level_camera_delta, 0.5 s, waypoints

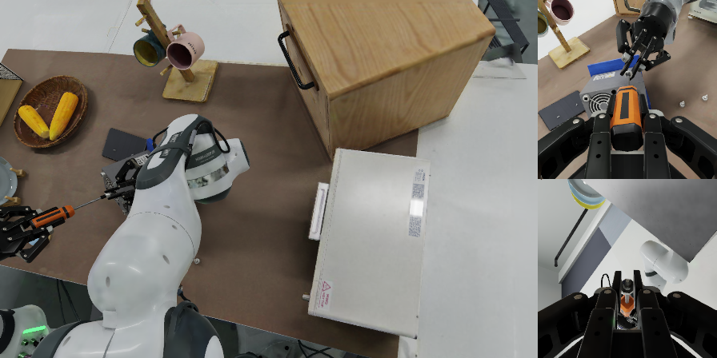R -521 718 267, -98 6 -20, 20 60 -78, 14. L -604 651 195, 63 51 58, 59 17 -79, 27. Camera 924, -17 92 35, 98 18 0

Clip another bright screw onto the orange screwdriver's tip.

R493494494500498501486 L500501500501501501473
